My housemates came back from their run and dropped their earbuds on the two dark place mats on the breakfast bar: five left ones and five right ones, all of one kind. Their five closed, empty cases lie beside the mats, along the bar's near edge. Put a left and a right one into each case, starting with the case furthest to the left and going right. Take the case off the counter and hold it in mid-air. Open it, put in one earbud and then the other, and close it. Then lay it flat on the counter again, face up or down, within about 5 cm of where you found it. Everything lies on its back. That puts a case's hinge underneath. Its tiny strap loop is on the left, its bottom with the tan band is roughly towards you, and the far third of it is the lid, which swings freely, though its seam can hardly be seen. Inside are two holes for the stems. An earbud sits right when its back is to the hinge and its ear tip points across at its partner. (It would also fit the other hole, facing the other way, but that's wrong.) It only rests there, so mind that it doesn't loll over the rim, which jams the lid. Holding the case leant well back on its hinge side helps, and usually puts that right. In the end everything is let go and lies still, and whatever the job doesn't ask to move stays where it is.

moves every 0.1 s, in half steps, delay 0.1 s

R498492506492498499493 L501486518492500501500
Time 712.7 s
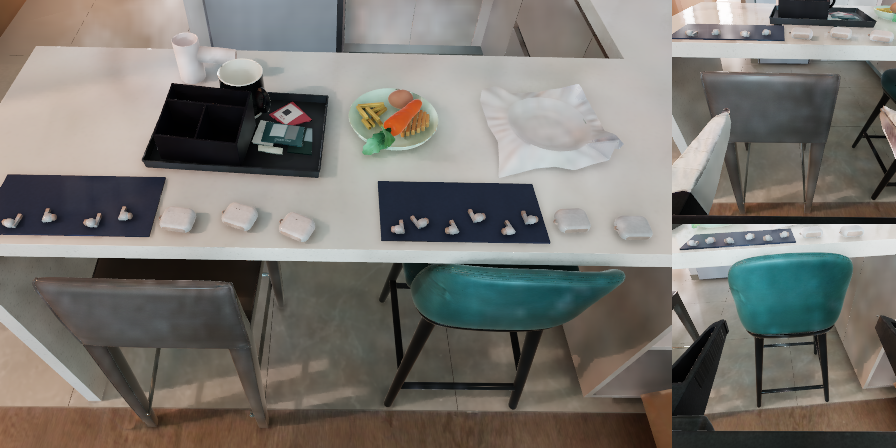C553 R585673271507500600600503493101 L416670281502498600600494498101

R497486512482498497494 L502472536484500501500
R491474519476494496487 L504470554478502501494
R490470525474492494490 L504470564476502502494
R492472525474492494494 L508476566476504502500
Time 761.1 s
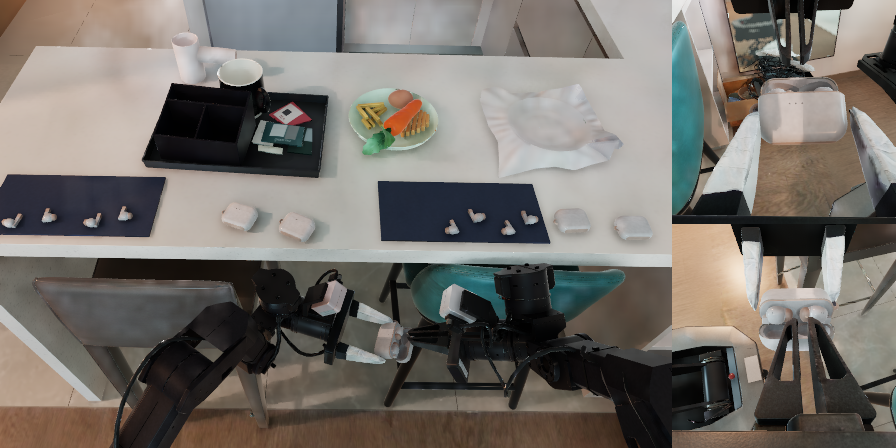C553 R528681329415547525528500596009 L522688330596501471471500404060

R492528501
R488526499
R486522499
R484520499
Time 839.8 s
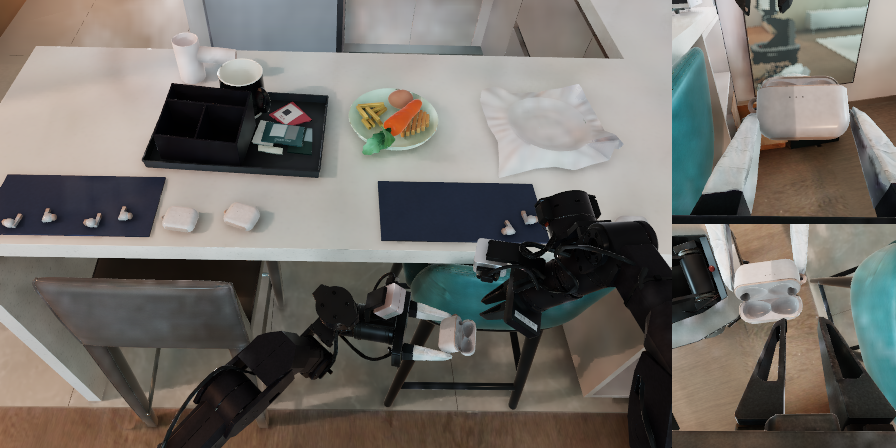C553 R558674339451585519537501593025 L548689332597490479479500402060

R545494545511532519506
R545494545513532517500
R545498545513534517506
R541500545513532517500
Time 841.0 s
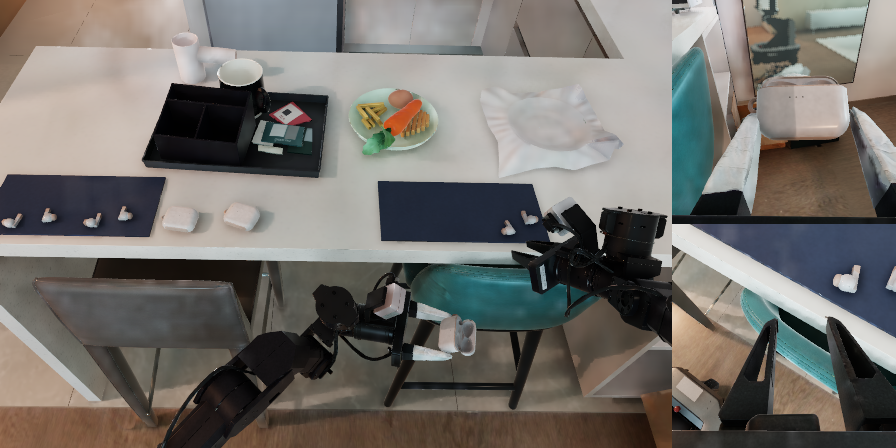C553 R578675367457555572586500551034 L548689332597490479479500402060

R518514529510518505500
R510520523508514503500
R508514528510518503500
R502516528510516503500
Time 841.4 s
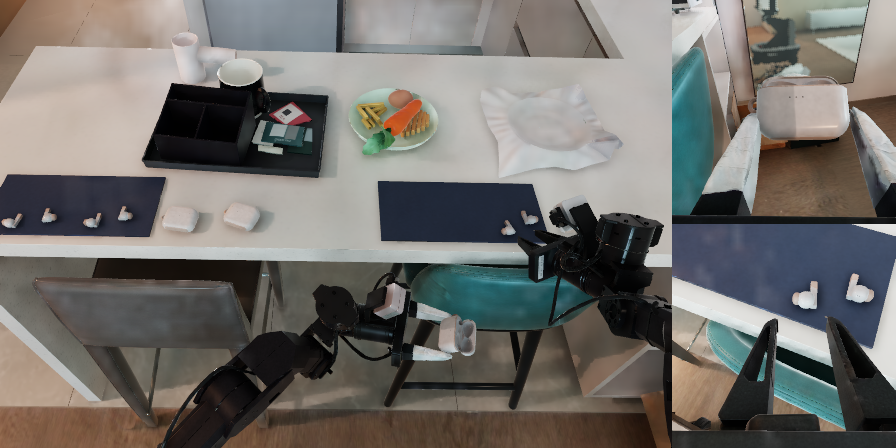C553 R582676374468546583593500536034 L548689332597490479479500402060

R497514520508510501500
R497514514504506500500
R497514510
R495514508
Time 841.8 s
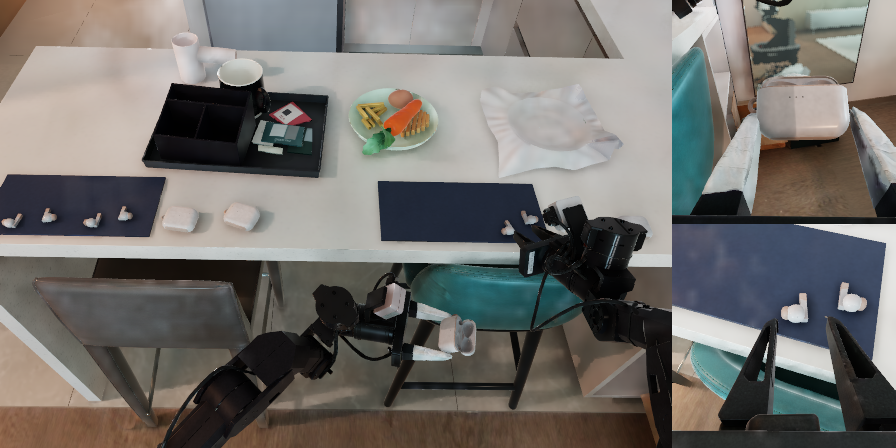C553 R582679378473542587595499530034 L548689332597490479479500402060

R497512510
R497510512
R497508512
R498502506
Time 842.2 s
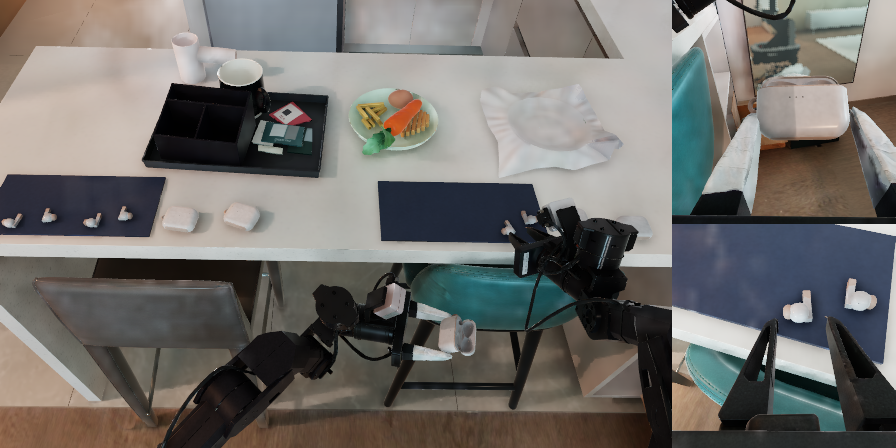C553 R581682379473542587595499530034 L548689332597490479479500402060

hold
R500496502
R500496502
R500496502
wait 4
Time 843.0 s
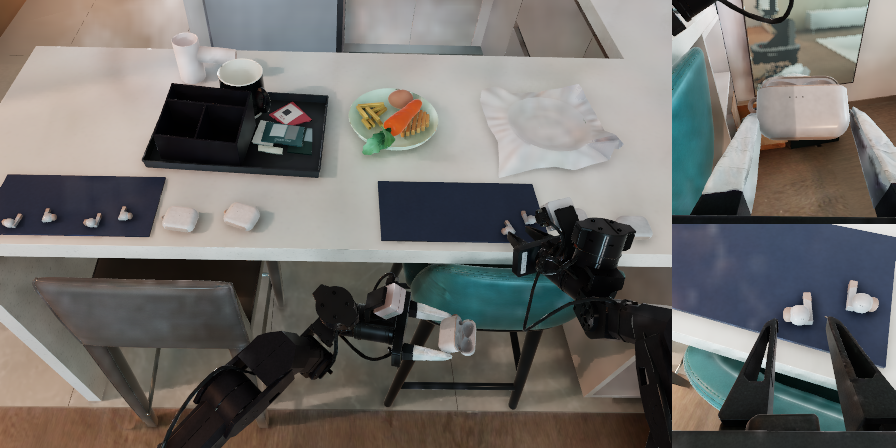C553 R581682380473542587595499530034 L548689332597490479479500402060

R497512510
R493526520
R492538525
R493540520
R497526512
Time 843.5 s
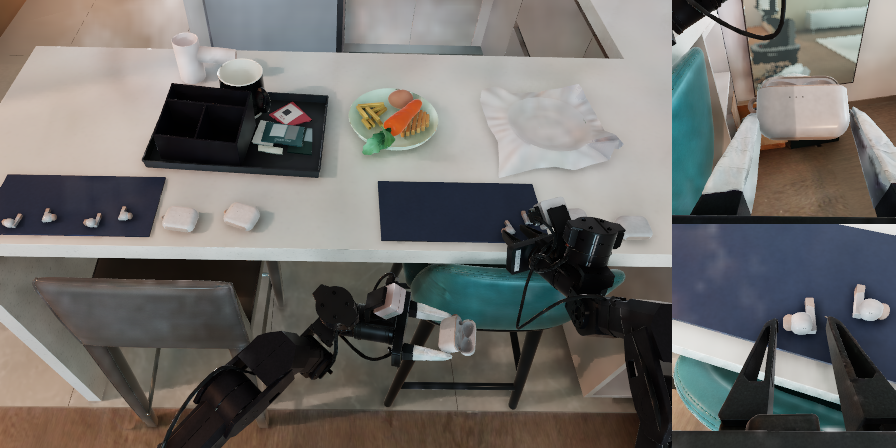C553 R580687384473542587595499530034 L548689332597490479479500402060

R499516508
R498508506
R498506504500500502465
R500504502498500502465
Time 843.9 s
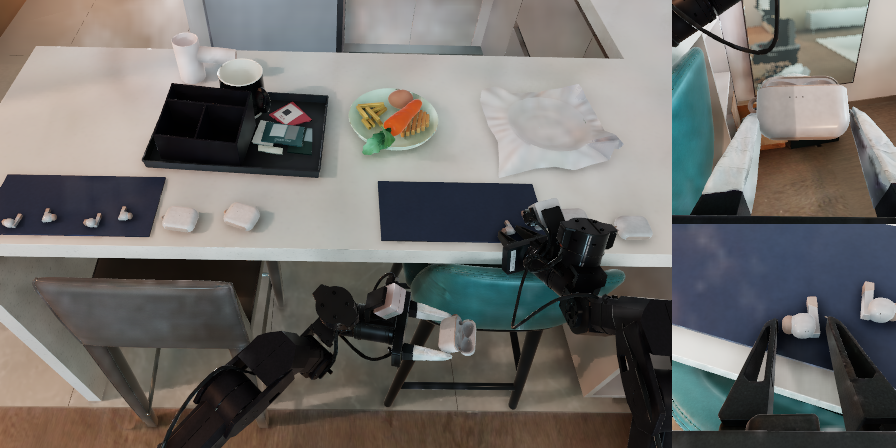C553 R580688385473541587596499530029 L548689332597490479479500402060

R500504500498500500477
R500504500500500500477
R500504498500500500477
R500496498
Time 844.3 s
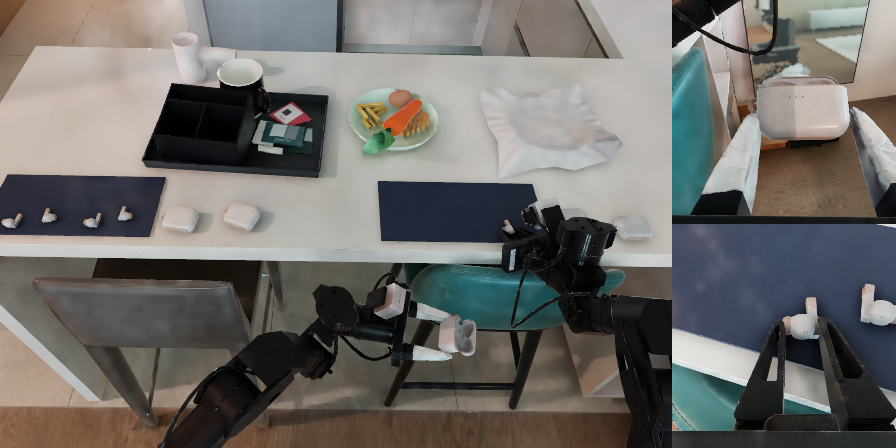C553 R579688386473541587596500529023 L548689332597490479479500402060

R500490498
R500476498
R500470498
R500472500
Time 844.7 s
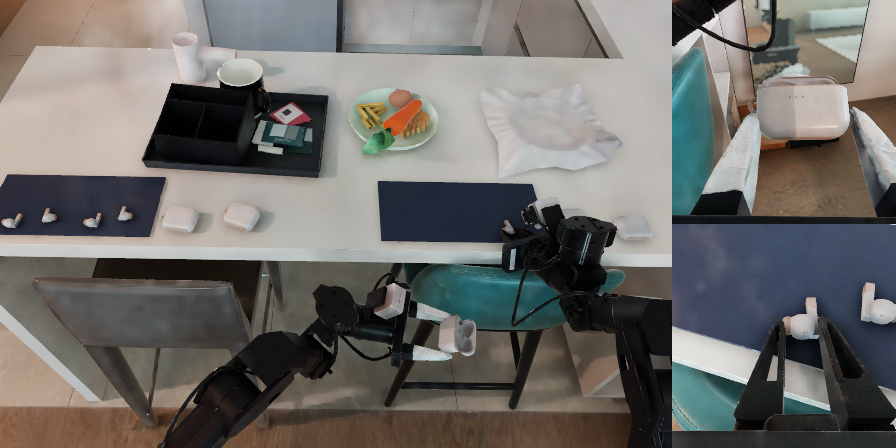C553 R579688385473543586596500529023 L548689332597490479479500402060

R500478502
R500490500
R500494500
R500494500
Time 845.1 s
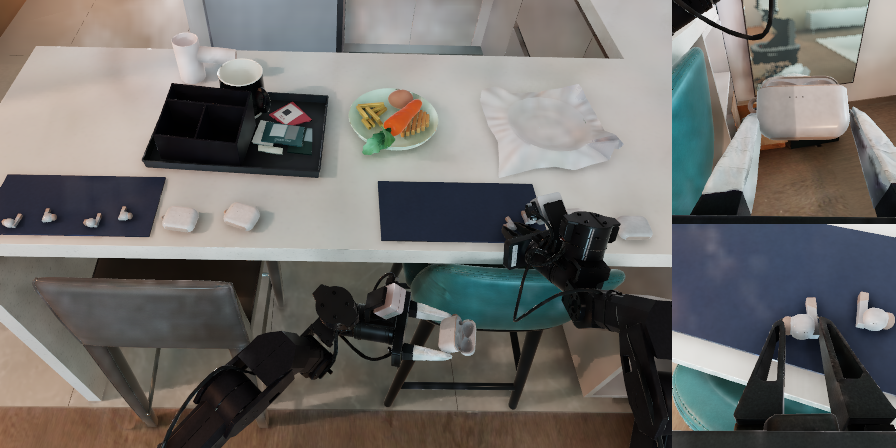C553 R579685386473542587596500529023 L548689332597490479479500402060

R500494500
R500494500
hold
hold
hold
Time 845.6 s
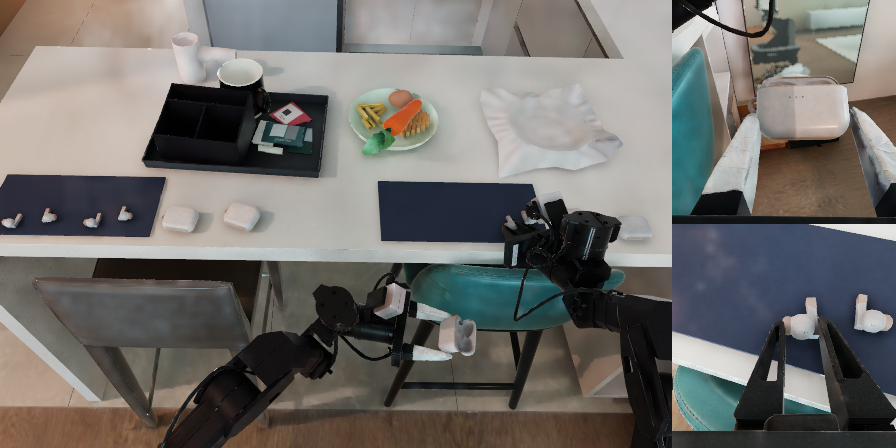C553 R579685386473542587596500529023 L548689332597490479479500402060

hold
R497500484494492498490
R492498468490482497490
R491490453485474493490
R494486442485472491490
R496482440483472491490
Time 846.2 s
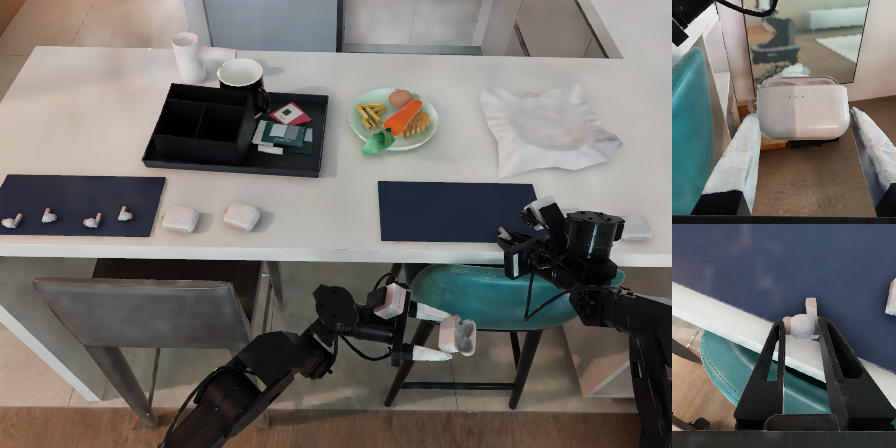C553 R575685378462551578590500544023 L548689332597490479479500402060

R492482440483470489490
R490480443485470489490
R488482443485470489490
R488480443485470487490
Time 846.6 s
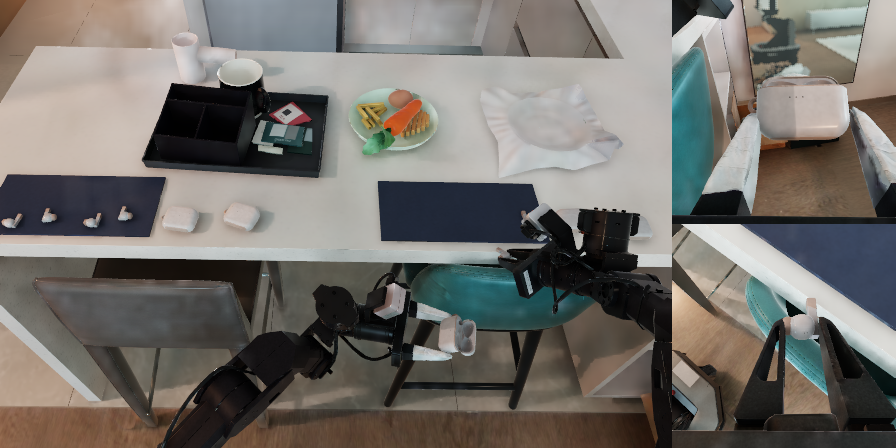C553 R572683366451563561577499563023 L548689332597490479479500402060

R486480445485470487490
R482478445487470487490
R480478445489470485490
R476480445489468485490
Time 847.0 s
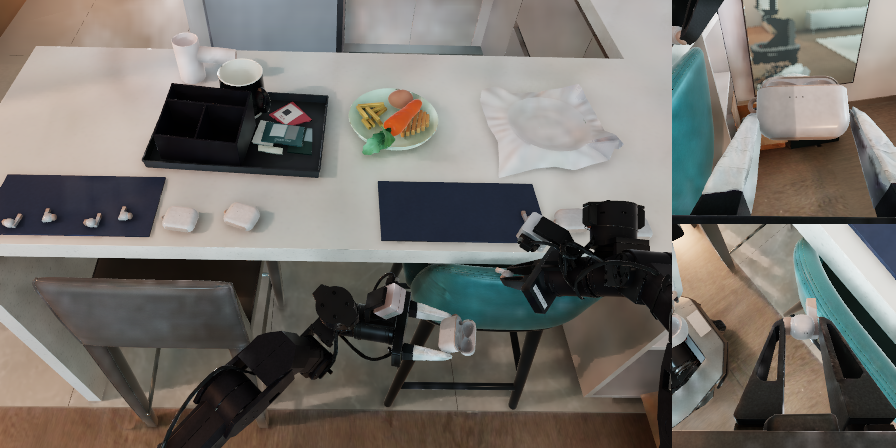C553 R569680354447573542562499579023 L548689332597490479479500402060

R472480446489468485490
R470486448489468483490
R468490448491468483490
R478496469495480490490
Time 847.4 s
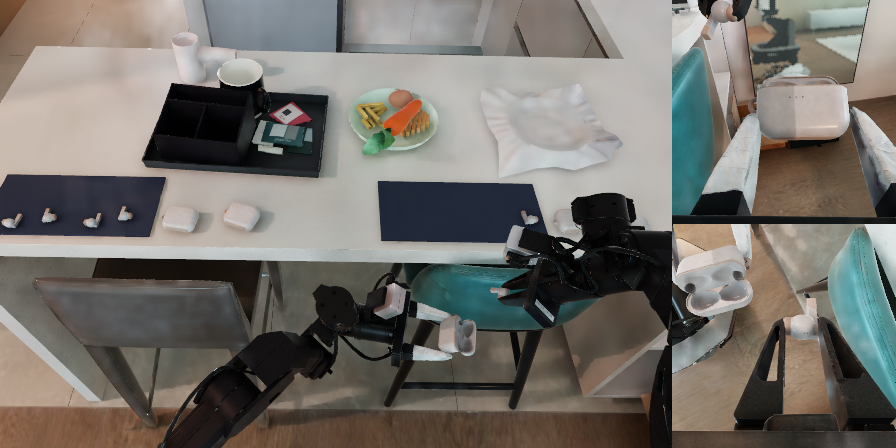C553 R564675343449582525542498591023 L548689332597490479479500402060

R478508475495484490490
R478512475495480486490
R472512472495478488490
R483510485498488494490
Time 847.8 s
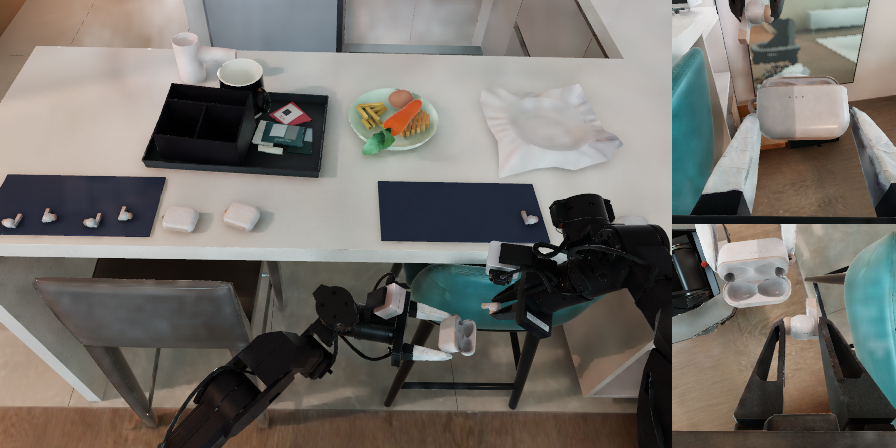C553 R560676337453587516529498596023 L548689332597490479479500402060

R487516493496494496490
R490518495498494496490
R486520497498494496490
R488520497498494498490
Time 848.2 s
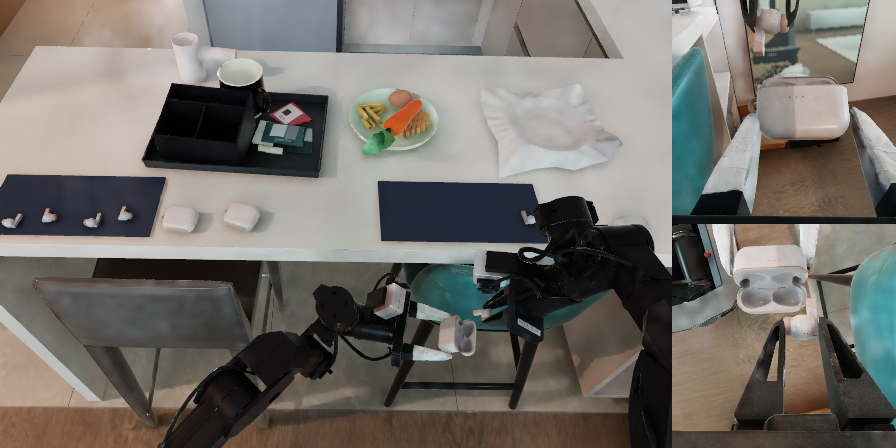C553 R557677335455588513524498597023 L548689332597490479479500402060

R490520497498494498490
R492520497496496498490
R490520497496496496490
R492516499
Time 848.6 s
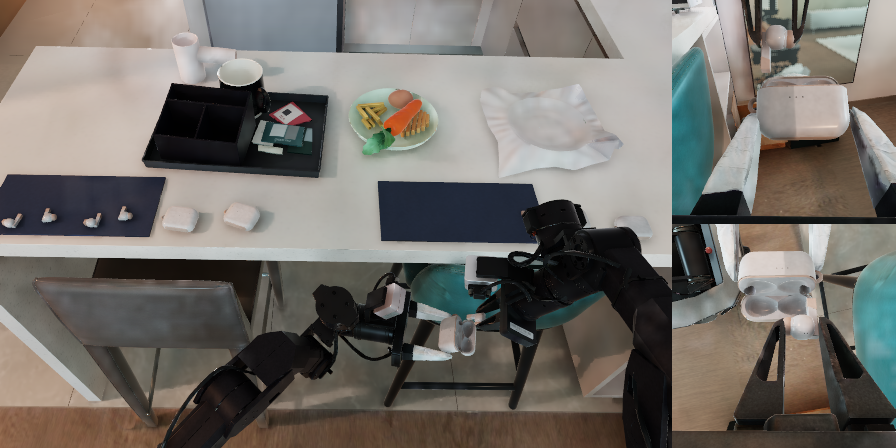C553 R555680335456589511521498598023 L548689332597490479479500402060

R496512498
R500510500
R502508500
R502508500
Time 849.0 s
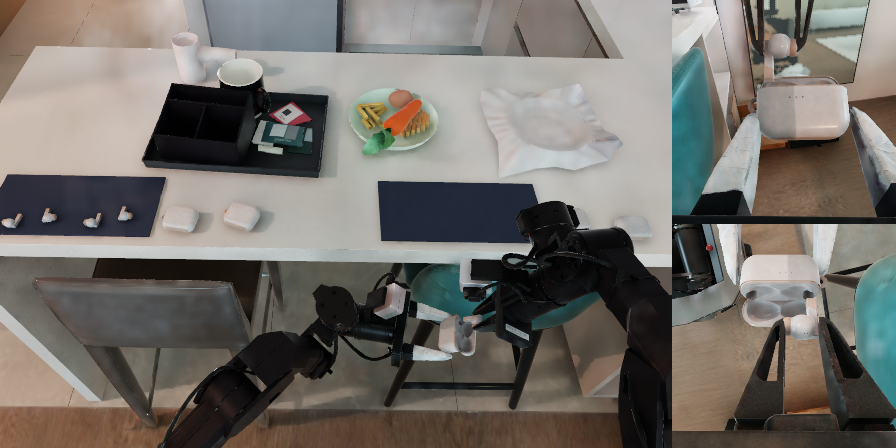C553 R554681335457590510520499598023 L548689332597490479479500402060

R502508500
R500506500
hold
hold
hold
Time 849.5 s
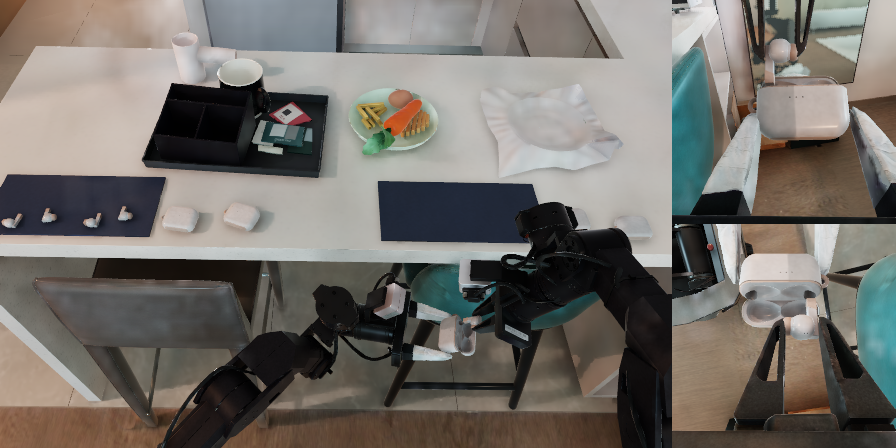C553 R554681335457590510520499598023 L548689332597490479479500402060

hold
R500502500
R498504498
R494508500
R490510503
R490510505
R494514506
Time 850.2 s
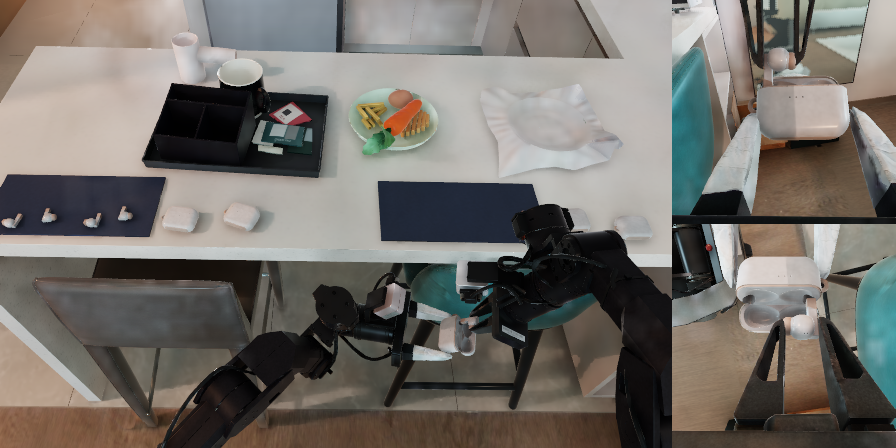C553 R553683335457590510520499598023 L548689332597490479479500402060

R492512505500500494490
R488510505499500490490
R484504503499500488490
R482500501497500486490
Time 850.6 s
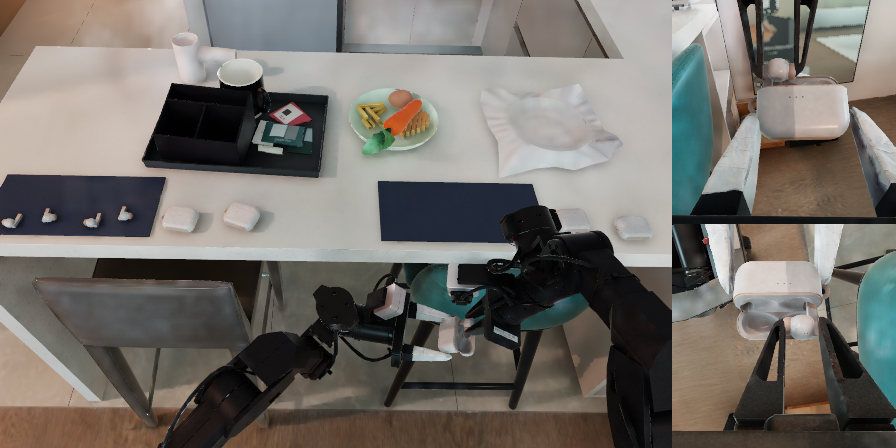C553 R552685336461592509520499598023 L548690333597490479479499402060

R482498501497498486490
R486498503499498492490
R494500502
hold
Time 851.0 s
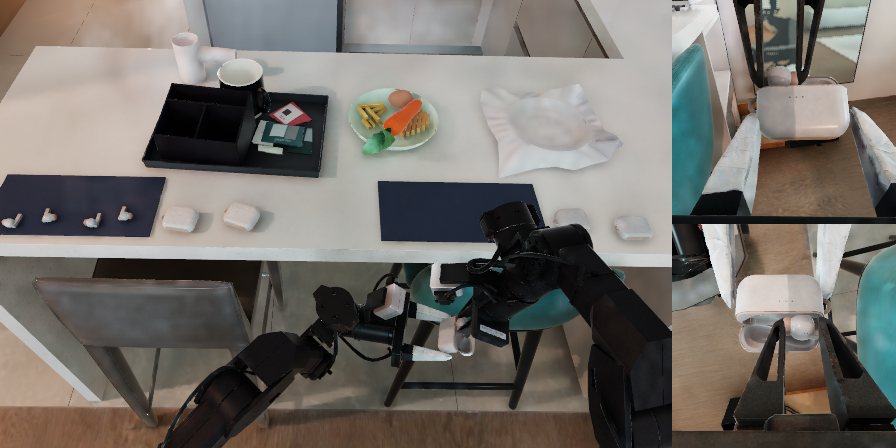C553 R550686336468594508520499598023 L548690333597490479479500402060

hold
hold
R500498500500500500514
R500498500500500500507
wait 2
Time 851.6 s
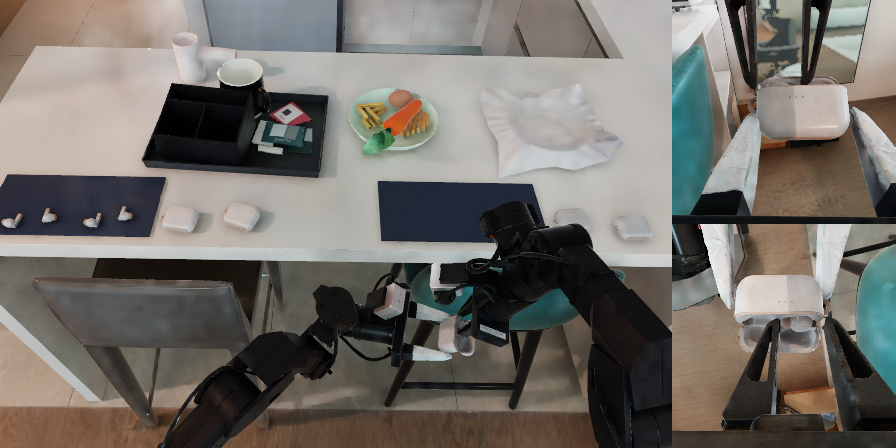C553 R550685336468594508520498598031 L548689333597490479479500402060

hold
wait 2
R504494498
R510488497
R518480507500504504500
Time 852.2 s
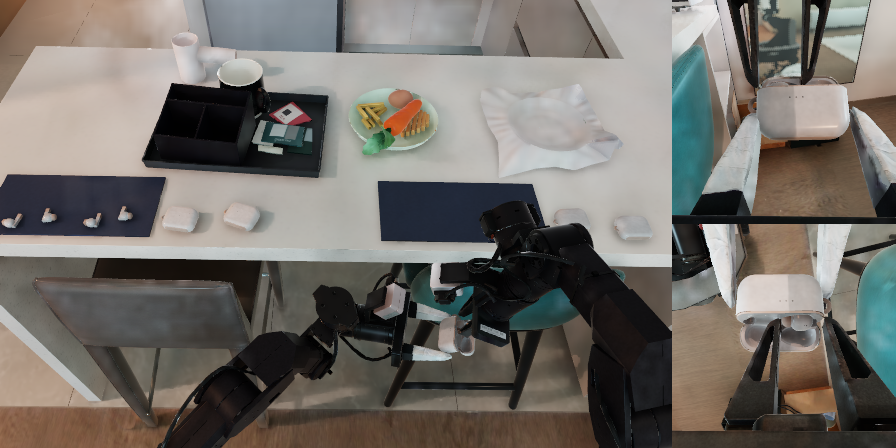C553 R550685336468595507520499598030 L548689333597490479479500402060

R527476514502510506500
R538478528505522512500
R542480533505530518500
R547482537509534519500
